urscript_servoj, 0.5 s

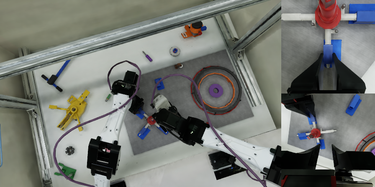R joints 48 93 62 -32 10 19, 254 -52 89, 45 21 -87, 44 -90 1, 43. L joints -30 134 107 -68 9 -63, 330 50 30, -13 -10 -99, -55 83 -1, 17. Camera 233 70 956, 18 -5 -98, -28 -96 0
servoj([0.8351, 1.6178, 1.0902, -0.5575, 0.1754, 0.3393]) # right
rq_move(128) # right
servoj([-0.5313, 2.3332, 1.8709, -1.1911, 0.1528, -1.1043]) # left
rq_move(205) # left

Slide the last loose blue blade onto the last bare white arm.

servoj([0.6766, 1.8239, 1.3218, -0.5925, 0.2170, 0.3917]) # right
rq_move(127) # right
rq_move(255) # left
